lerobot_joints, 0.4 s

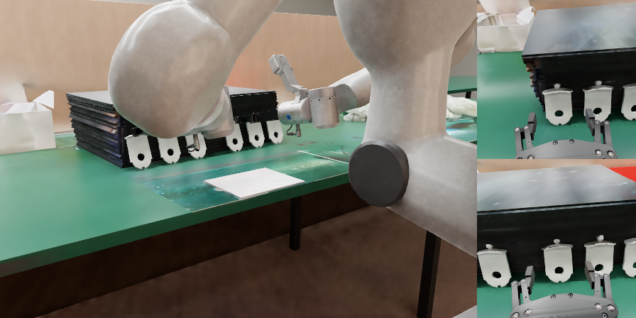R joints 37 32 -90 -93 53 -19 -67, 500 -93 103, 98 1 -21, 1 -100 0, 70. L joints -8 39 50 -100 -42 -3 43, 499 194 104, 96 0 -26, 0 -100 0, 70. Camera -354 625 276, 76 -60 -25, -62 -78 0
{"right_j1.pos": 37.4, "right_j2.pos": 32.2, "right_j3.pos": -90.4, "right_j4.pos": -93.3, "right_j5.pos": 53.2, "right_j6.pos": -19.2, "right_j7.pos": -67.4, "right_grip.pos": 99, "left_j1.pos": -7.7, "left_j2.pos": 39.0, "left_j3.pos": 49.7, "left_j4.pos": -100.2, "left_j5.pos": -41.8, "left_j6.pos": -3.4, "left_j7.pos": 43.0, "left_grip.pos": 99}

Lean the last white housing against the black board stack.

{"done": true}
